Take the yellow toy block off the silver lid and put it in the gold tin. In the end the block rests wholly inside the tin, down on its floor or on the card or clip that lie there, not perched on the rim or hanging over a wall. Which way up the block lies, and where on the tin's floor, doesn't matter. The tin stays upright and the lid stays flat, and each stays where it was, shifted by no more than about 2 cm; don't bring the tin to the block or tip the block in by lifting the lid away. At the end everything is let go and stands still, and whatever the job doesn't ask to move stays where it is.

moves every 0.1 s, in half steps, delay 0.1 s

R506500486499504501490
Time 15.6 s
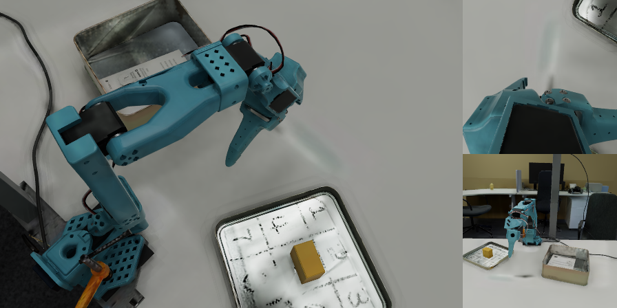C563 R522618324540588525556455570112

R518502467497512503491
R524504443493520507477
R530504423493528510482
R531504406493536510471
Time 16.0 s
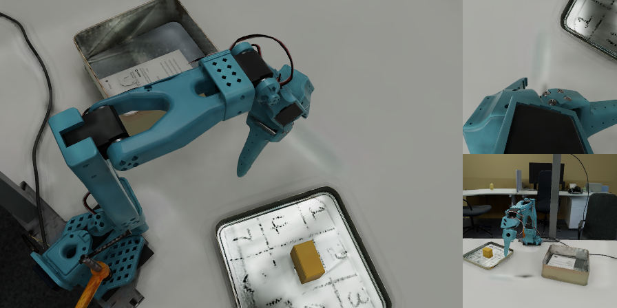C563 R525618313539591516566461564086

R527510394491540514480
R517510386492542515475
R509508386494542517485
R501508401495536515486
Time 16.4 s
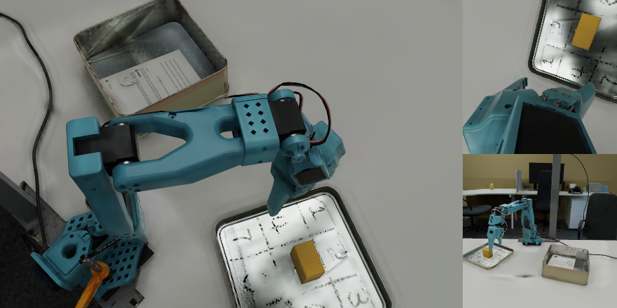C563 R528620292531595502584472547058

R496508416498530513493
R494508440498522510495
R496506457500516506500
R498504477500510503500
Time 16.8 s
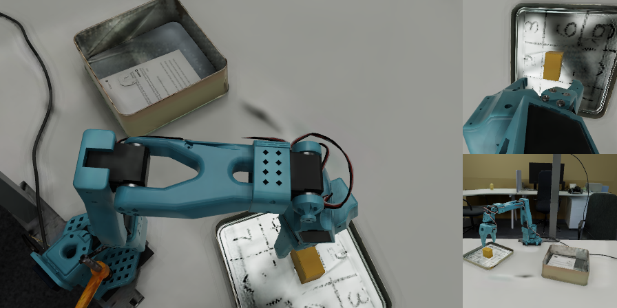C563 R527621283526597498590477537052

R501502486500506503500
R500502492
R502502490
R500502492
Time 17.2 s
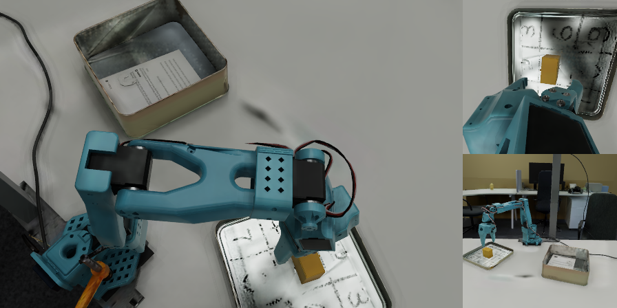C563 R527621282525597498590478537052

R500502492
R500502494
R500500494
hold
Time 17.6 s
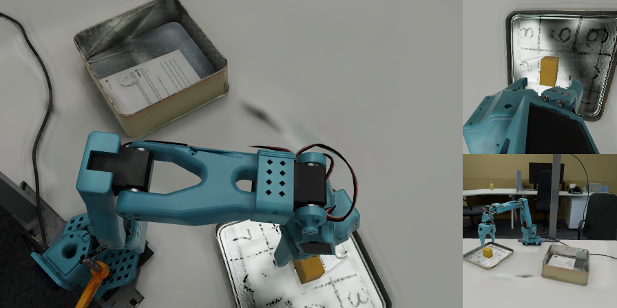C563 R527621281525597497591478535052

hold
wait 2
R499516499
R497530494
R493548493501502501500
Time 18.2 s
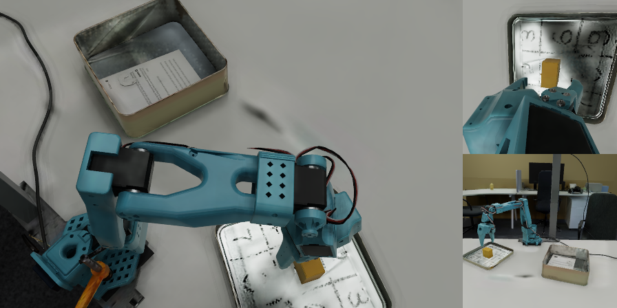C563 R528623281526596497591476535052

R489556491500506503500
R489546494
R490532495
R492516500501502501460
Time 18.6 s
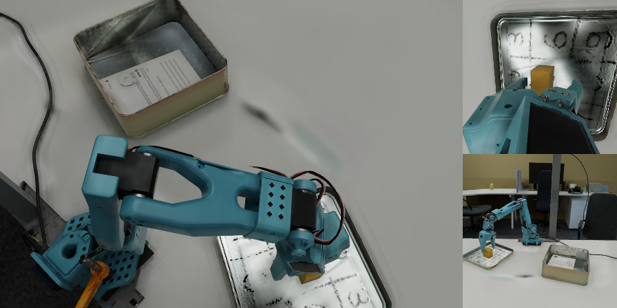C563 R527631279526596496591476533052

R489508500500502503460
R494502500500502500468
R497502500500500500485
R497502500500500500485
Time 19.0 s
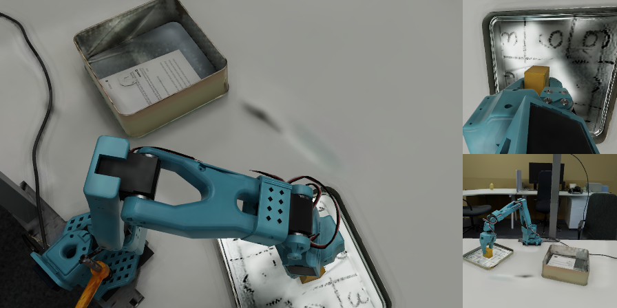C563 R526632279524597496592478533024

R497502500500502500485
hold
R497486503500500500490
R500474506500498500490
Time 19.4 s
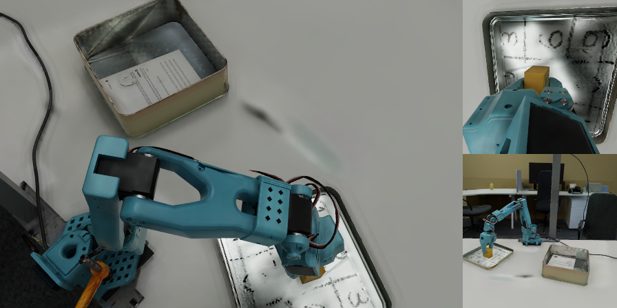C563 R525632279524597496592478533024

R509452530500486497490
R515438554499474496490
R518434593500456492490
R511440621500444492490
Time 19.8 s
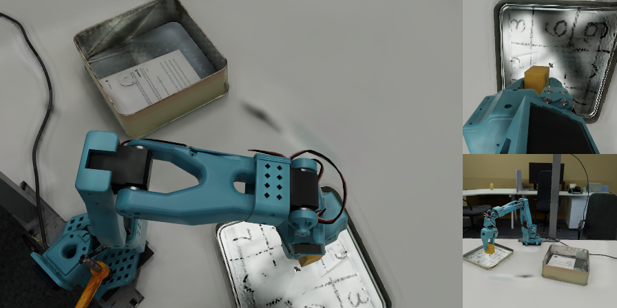C563 R525623288522598500587481545024

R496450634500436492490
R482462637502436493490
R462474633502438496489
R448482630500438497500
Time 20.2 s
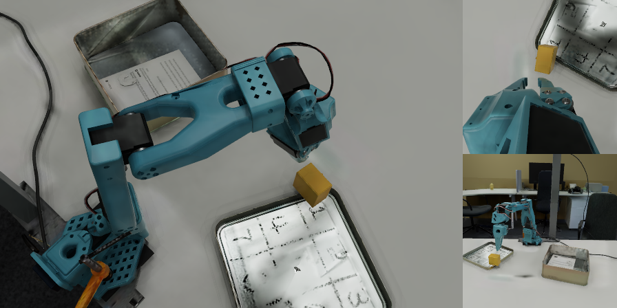C563 R522615314525596511559476577009

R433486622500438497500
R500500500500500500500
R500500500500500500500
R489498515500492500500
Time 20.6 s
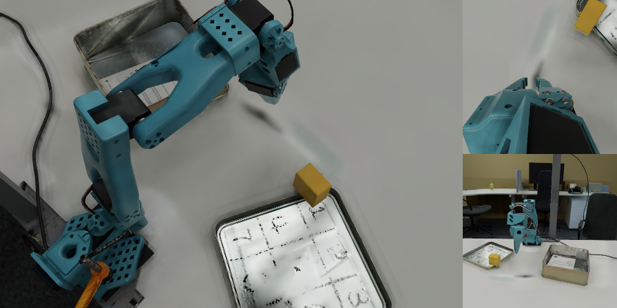C563 R518614323523596514547477585008

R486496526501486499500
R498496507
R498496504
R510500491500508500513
